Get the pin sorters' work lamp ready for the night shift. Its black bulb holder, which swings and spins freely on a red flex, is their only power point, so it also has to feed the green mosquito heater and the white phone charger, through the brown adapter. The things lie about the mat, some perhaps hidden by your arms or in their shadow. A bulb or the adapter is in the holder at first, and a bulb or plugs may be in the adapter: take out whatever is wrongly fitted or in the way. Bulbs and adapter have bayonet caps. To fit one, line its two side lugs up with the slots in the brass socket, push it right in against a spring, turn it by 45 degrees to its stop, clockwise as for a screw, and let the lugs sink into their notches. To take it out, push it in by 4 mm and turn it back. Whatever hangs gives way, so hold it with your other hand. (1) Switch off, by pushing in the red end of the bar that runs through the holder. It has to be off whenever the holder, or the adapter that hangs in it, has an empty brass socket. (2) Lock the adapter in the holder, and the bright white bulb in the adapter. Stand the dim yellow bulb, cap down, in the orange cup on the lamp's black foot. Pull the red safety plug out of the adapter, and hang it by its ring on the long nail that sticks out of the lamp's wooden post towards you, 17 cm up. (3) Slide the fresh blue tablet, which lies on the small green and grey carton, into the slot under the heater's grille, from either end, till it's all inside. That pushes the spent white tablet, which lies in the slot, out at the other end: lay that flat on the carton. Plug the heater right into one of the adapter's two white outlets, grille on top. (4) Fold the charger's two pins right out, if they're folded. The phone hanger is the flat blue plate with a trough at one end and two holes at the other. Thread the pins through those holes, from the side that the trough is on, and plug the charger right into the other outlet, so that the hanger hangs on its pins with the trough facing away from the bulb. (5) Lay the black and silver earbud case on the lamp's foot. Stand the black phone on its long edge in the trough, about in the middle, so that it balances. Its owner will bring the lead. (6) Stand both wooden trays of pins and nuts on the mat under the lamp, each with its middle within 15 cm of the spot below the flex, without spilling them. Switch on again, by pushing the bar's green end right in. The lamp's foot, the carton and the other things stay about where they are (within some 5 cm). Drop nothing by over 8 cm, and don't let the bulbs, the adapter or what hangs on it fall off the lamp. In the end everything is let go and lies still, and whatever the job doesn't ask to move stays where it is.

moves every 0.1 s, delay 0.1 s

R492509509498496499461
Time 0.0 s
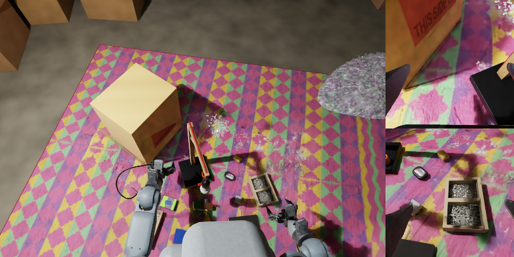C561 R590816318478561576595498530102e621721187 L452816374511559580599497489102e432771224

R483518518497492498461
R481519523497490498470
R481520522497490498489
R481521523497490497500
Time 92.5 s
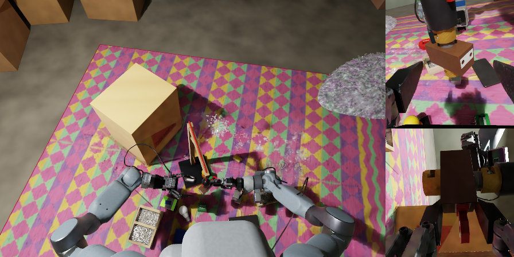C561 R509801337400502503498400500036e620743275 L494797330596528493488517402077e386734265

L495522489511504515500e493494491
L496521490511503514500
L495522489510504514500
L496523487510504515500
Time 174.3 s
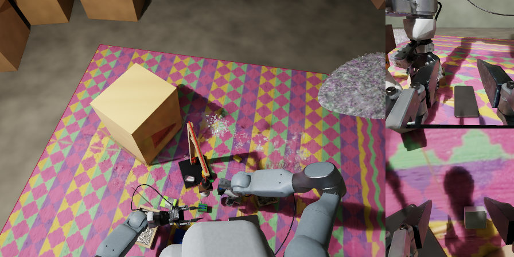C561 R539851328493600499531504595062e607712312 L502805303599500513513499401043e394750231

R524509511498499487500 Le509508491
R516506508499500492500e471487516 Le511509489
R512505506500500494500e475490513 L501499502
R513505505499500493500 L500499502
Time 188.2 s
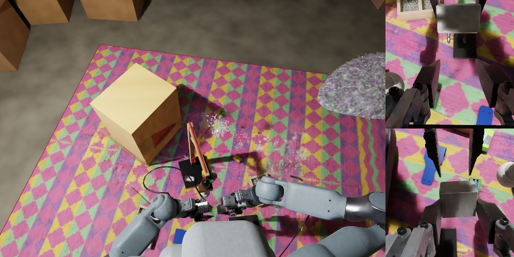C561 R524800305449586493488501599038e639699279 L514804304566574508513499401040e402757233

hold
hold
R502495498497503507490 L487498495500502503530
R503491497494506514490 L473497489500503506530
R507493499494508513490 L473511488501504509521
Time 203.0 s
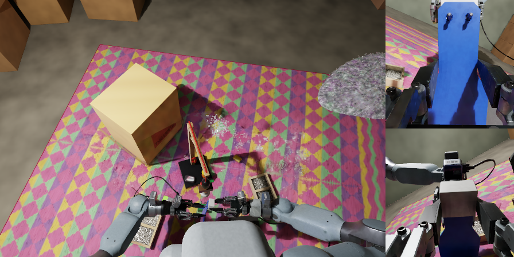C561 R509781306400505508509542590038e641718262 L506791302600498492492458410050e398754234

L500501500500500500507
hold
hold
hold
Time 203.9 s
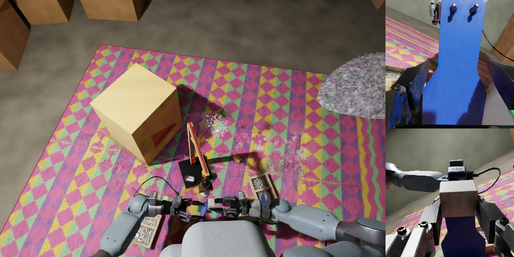C561 R509780306400495506504539592038e639722263 L505791302600498492491458409065e398753234

R522525502509498497490 L479502503e483484509
R519521508509498498490e496512493 L479503502
R521522514512497498490e493518494 L477501501
R519520516509499498490 L479502502
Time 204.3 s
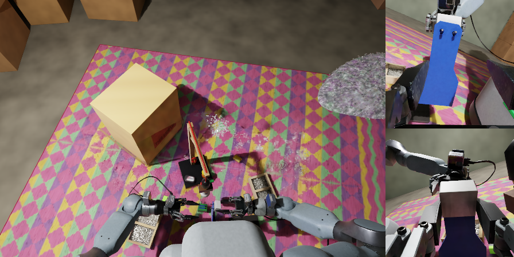C561 R517788307400497501500524597038e637726263 L497791303600498491491458410065e393749237

R516518521507499498490 L489506514505497501511e492492510
R515517525508498499490 L495508523510494501511e496495513
R513513526507500499490e490517500 L496508519508495502508
R511512529506500498490e488519499 L496508519508495501500
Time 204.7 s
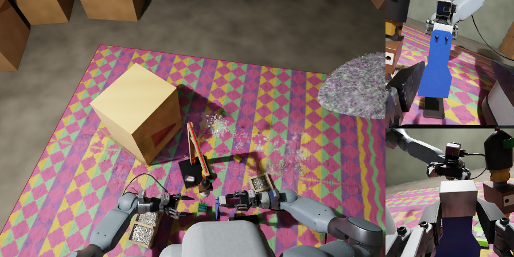C561 R523794314400499497497512599038e634731265 L493793309600499496496466406074e391747239

R510512531505500499490 L496510524511493501500
R508510528504500499490 L497508521509494501500e501501508
R509509530504500499490 L496507520509494501500e500499509
R508509534505500499490e481518512 L496509524511494501500
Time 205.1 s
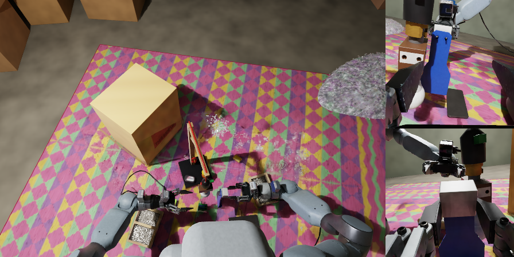C561 R526798324400500495495506600038e629737267 L492796317600500505505479402075e393749241

R506507531504501499490e483517508 L497508520509495501500
R499504517501502497490 L503508523509494501500
R493504502500501494490 L508509529512492501500
R492499498500500496490 L507505520508495500500
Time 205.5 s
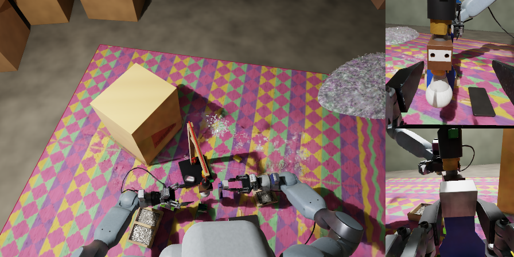C561 R527800333400504496496502600038e624741270 L492799326599500513513495401075e395751243

R492497498500499496490 L512501511503498500500
R491500498500499495490 L517501508
R491498499501500496490e502501494 L522498506
R494499498e500504493 L518499503
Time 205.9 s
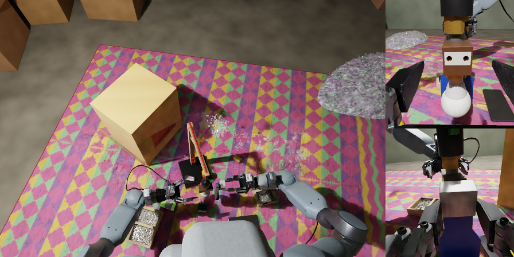C561 R524800333401511495495502600038e627739270 L498801330599499516516500401075e400755245

R498499499 L514499503e510508498
L512499502e510508497
L509498502
L507499501
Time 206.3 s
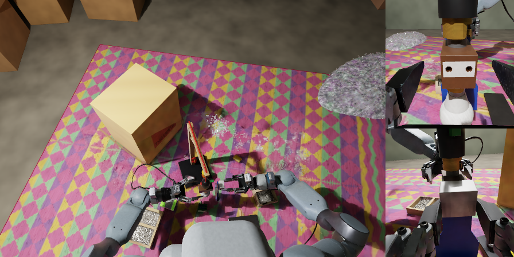C561 R523800333401512496496501600038e627739268 L503800331599499516516500401075e403758245

L507500501
L507500501
Re497505496 L505500501
Re498505496 L502499501e504503498
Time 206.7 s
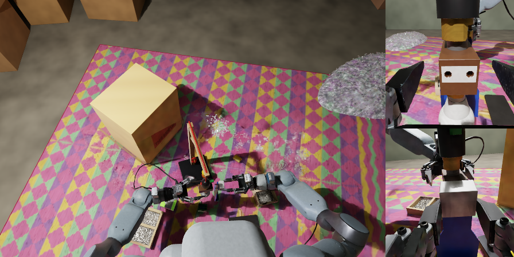C561 R523800333401512496496502600038e627740268 L506800332599499516516500401075e404759245

L501499500500500500460e503502497
L500499500500499500460
L500500500500500500460
L500500499500500500460
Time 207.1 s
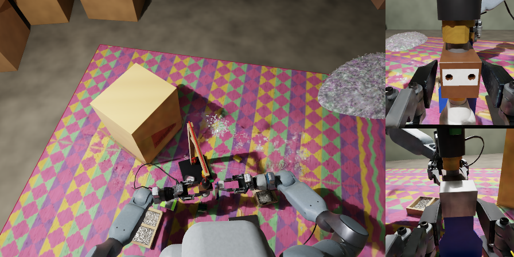C561 R523800333401512496496502600038e626741267 L506800332599499517517500401040e405759245

L499500500500500500466
L500500500500500500467
L500500500500500500467
L499500500500500500467
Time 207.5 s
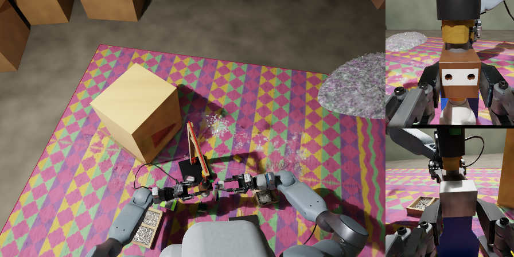C561 R523800333401512496496502600038e626741267 L506800332599499516516500401034e405759245

hold
hold
hold
hold
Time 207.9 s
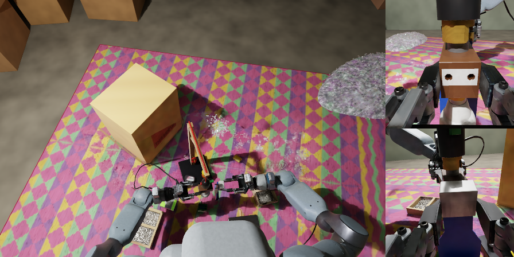C561 R523800333401512496496502600038e626741267 L506800332599499516516500401034e405759245

hold
hold
L500500501500504500490
L499499501500508500490
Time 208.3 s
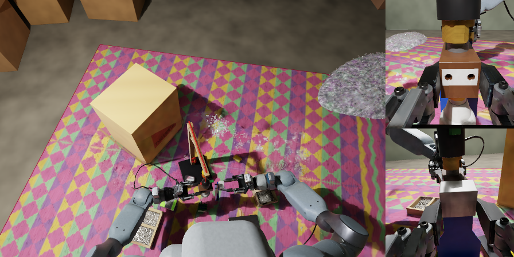C561 R523800333401512496496502600038e626741267 L506800331599499515515500401034e405759246

L500499504500510501490
L500499504500510501490
L501499504500505500490
L501499503
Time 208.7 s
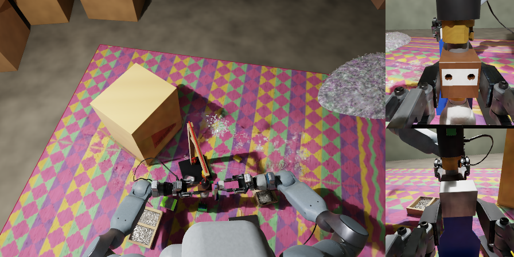C561 R523800333401512496496502600038e626741267 L506800332600500502502500400034e407759253

L502499500
L502499500
L502499500
L502499500
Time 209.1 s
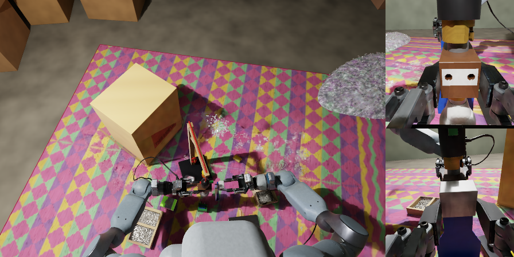C561 R523800333401512496496502600038e626741267 L506800332600500502502500400034e407759254

hold
hold
hold
hold
hold
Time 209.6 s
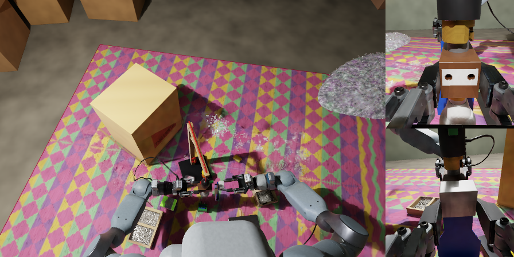C561 R523800333401512496496502600038e626741267 L506800332600500502502500400034e408759254

hold
hold
hold
hold
hold
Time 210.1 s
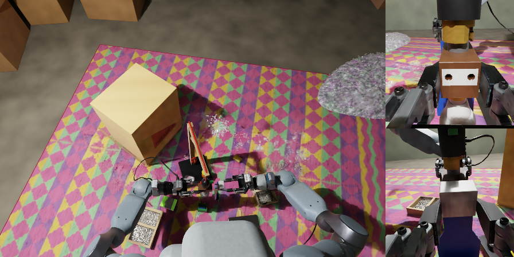C561 R523800333401512496496502600038e626741267 L506800332600499502502500400034e408759254

hold
hold
hold
hold
hold
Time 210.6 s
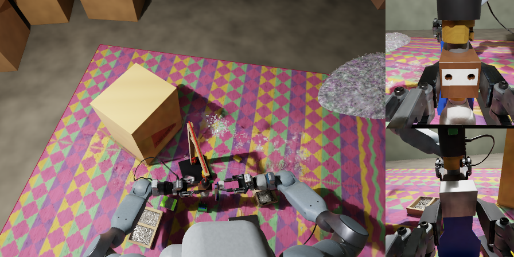C561 R523800333401512496496502600038e626741267 L506800332600499502502500400034e408759254

hold
hold
hold
hold
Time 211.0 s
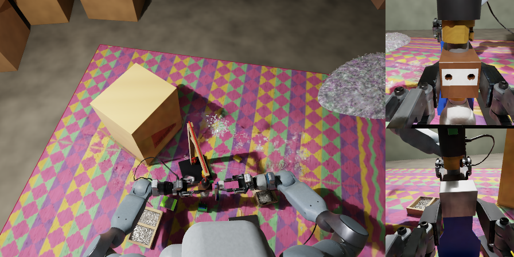C561 R523800333401512496496502600038e626741267 L506800332600499502502500400034e408759254

hold
hold
hold
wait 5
R498500500500500497490
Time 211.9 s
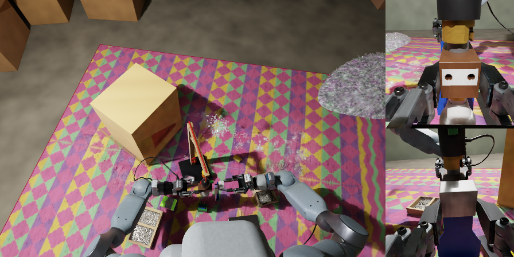C561 R523800333401512496496502600038e626740267 L506800332600499502502500400034e408759254

R495500499500501494490
R493498498501502493490
R492497497501501493490
R495498496501500496490
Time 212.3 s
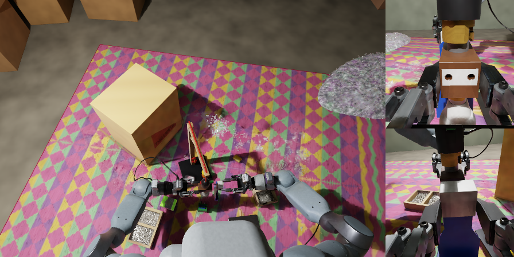C561 R521801333402520498499502600038e629738266 L506800332600499502502500400034e408759254

R497498498
hold
hold
hold
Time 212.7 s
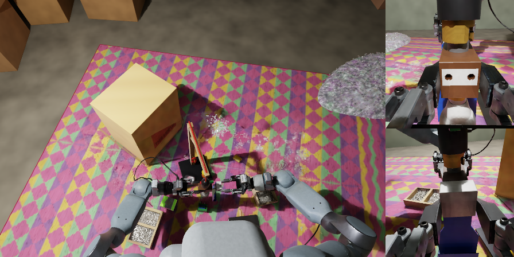C561 R520800332403522498498501600038e630737266 L506800332600499502502500400034e408759254

hold
hold
hold
R500499500
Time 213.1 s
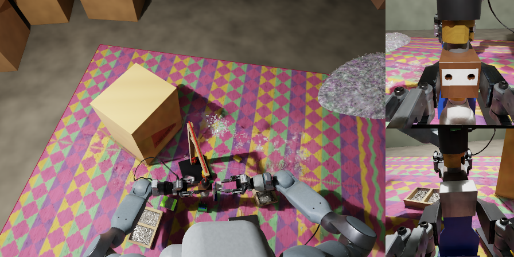C561 R520800332403523498498501600038e630737266 L506800332600499502502500400034e408759254

R501498500
hold
hold
hold
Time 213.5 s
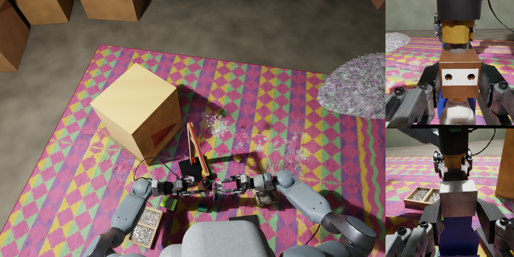C561 R521800332403523498498501600038e630736265 L506800332600499502502500400034e408759254

hold
hold
hold
R500500501
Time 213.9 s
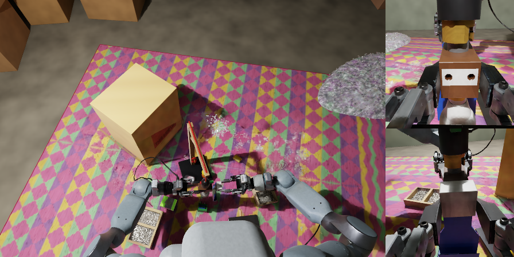C561 R521800332403523498498501600038e630736265 L506800332600499502502500400034e408759254

hold
hold
hold
hold
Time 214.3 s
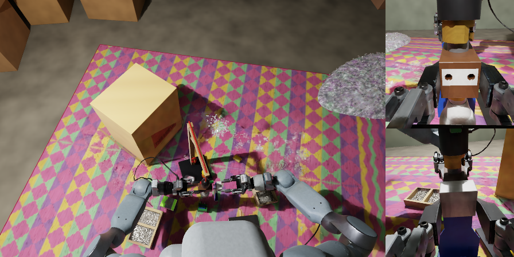C561 R521800332403523498498501600038e630736265 L506800332600499502502500400034e408759254

hold
hold
hold
R500501499
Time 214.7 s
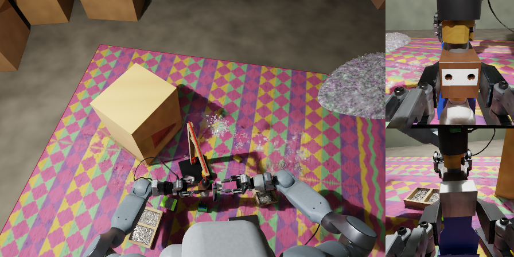C561 R521800332403523498498501600038e630736266 L506800332600499502502500400034e408759254

hold
hold
hold
hold
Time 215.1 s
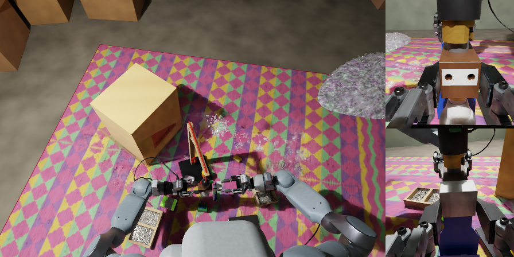C561 R521800332403523498498501600038e630736266 L506800332600499502502500400034e408759254

hold
hold
hold
R497500500
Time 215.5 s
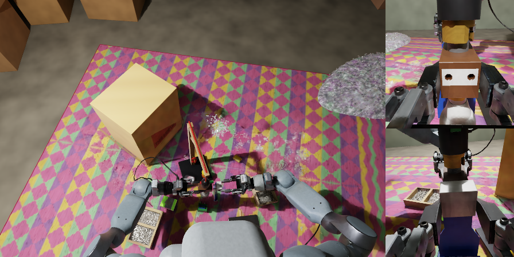C561 R521800332403523498498501600038e630736265 L506800332600499502502500400034e408759254

R494500500
R495500499
R495499498
R494500499
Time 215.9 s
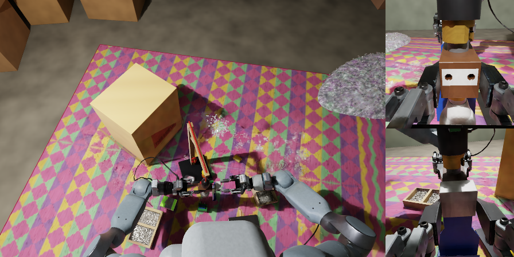C561 R519800332403523498499501600038e630737266 L506800332600499502502500400034e408759254

R495500499
R497500499
hold
hold
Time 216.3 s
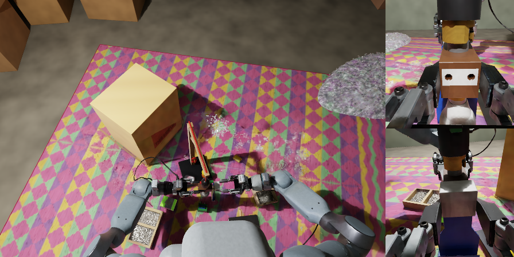C561 R518800332403522498499501600038e629737266 L506800332600499502502500400034e408759254

hold
hold
hold
hold
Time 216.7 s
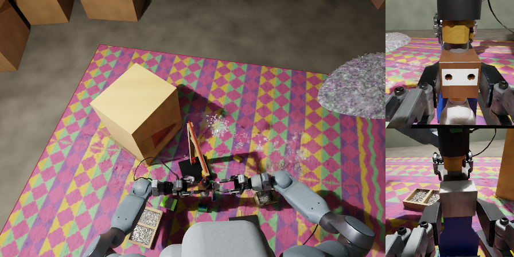C561 R518800332403522498499501600038e629737266 L506800332600499502502500400034e408759254

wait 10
R497500500
R494500500
R494500500
R493500500
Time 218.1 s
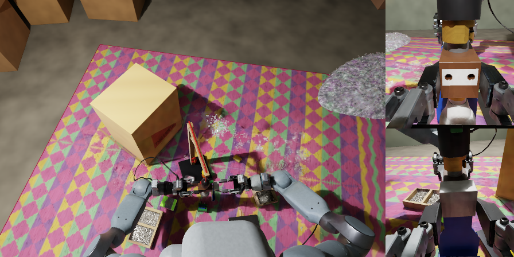C561 R517800332403523498498501600038e629737266 L506800332600499502502500400034e408759254

R493500500
R494500500
R496499500
R496499499
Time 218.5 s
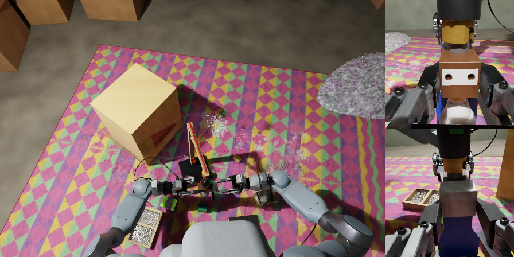C561 R516800332403523498498501600038e629738266 L506800332600500502502500400034e408759254

R496499499
R496499499
R499499499
R501499499
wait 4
R500500500 L500500500500500500525
R500501500 L500501500500500500525
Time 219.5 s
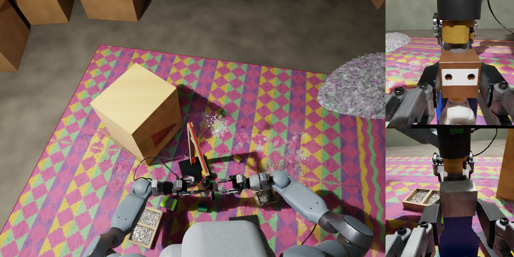C561 R516800332403523498498501600038e629738266 L506800332600499502502500400035e408759254

L500501500500500500522
L498503500499500501507
L497504500
L497504500
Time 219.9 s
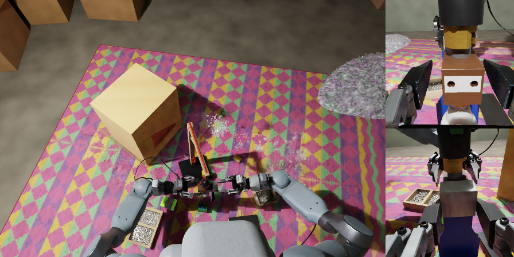C561 R516800332403523498498501600038e629738266 L507799332600499502502500400058e408759254

L482504499
L467504499
L462507501e481486503
L469514499497495505518e478484493
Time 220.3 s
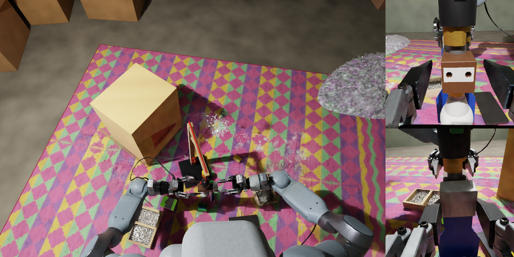C561 R516800332403523498498501600038e629738266 L500798332600498502502500400058e405758253

L475521494494491508518
L487526489492488509513
L499528488491486509500
L505527486491486509500
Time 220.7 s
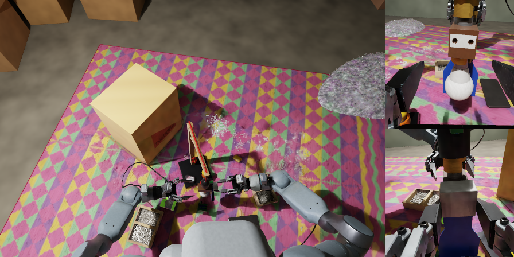C561 R516800332403523498498501600038e629738266 L493806332598508517517493402075e397752246

L504527486491486509500
L504526487491486509500
L504526487491486510500
L504526486491486510500
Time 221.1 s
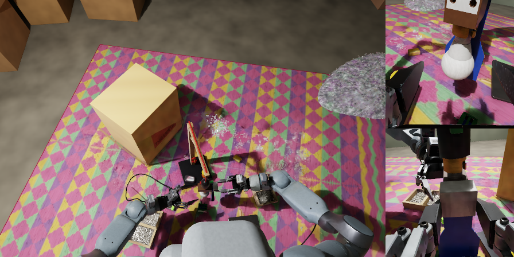C561 R516800332403523498498501600038e629738266 L495816329590523536540485409076e394749235

L504525487491485509500
L505526487491485509500
L505526487491486509500e502499485
L506525487491486509500e505502488
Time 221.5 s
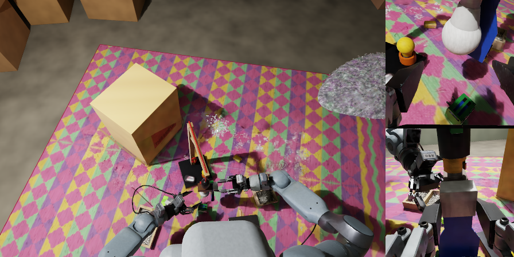C561 R516800332403523498498501600038e629738266 L496826327576540551561482423076e394749226

L506526487491486509500
L508525486491486509500
L506526487491485509500
L506526488491485509500
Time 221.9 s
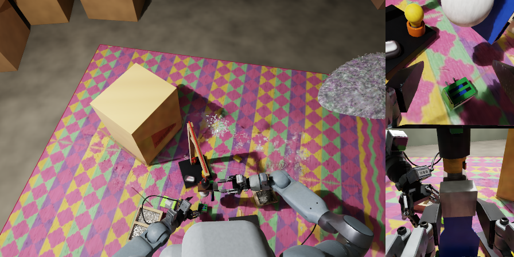C561 R516800332403523498498501600038e629738266 L498836323557556560579483441076e399752220

L505527487491486509500
L505526488491486509500
L504527488491485509500
L504525489492486508500
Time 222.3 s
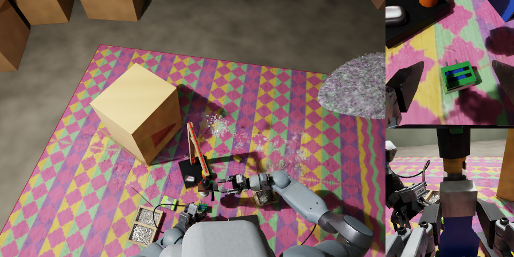C561 R516800332403523498498501600038e629738266 L500845320536569563592488462076e412760215

L502524489492489508500
L500520491494491507500e524511500
L499513494497495504500e511505502
L500511495497497503500
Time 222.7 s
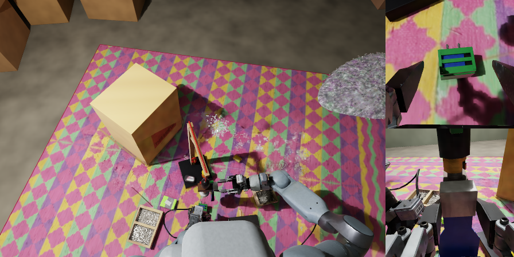C561 R516800332403523498498501600038e629738266 L502852317520577561597493477076e425766212

L498511496497496504500
L499511496497495504500
L497512495497496504500
L497511495497496504500e505504507
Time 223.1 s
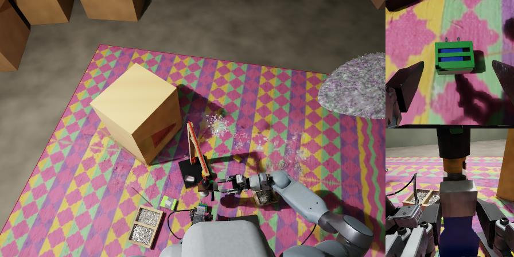C561 R516800332403523498498501600038e629738266 L503854317513579560599496484076e430768212

L496511495497496504500e503504510
L499509497498498503500
L498507497
L497505498
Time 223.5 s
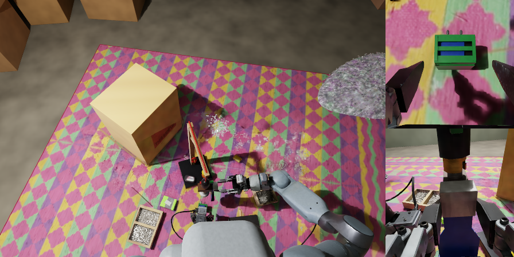C561 R516800332403523498498501600038e629738266 L503857316508581558599498489076e432769214

L497504498
L497503498
L497503498
L496504498
L497503498
L497503498
L497503498
L497503498
L497503498
L497503498
L497502499
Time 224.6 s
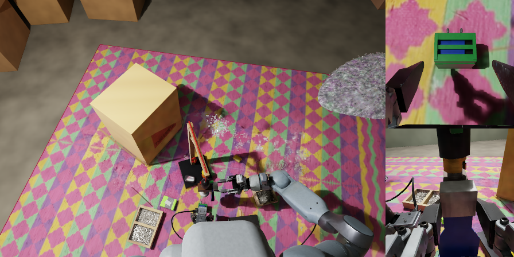C561 R516800332403523498498501600038e629738266 L503858315507582557599499489076e433769214

L498501499
L498501499
L498501499
L498501499
L498501499
L498501499
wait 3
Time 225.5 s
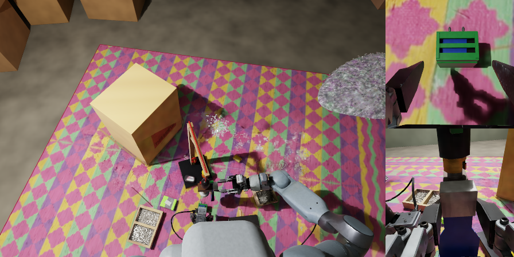C561 R516800332403523498498501600038e629738266 L503858315507582557599499489076e433769215

hold
L501508505
L501514509
L502514512
L502507508e497503516
L502506507e495503517
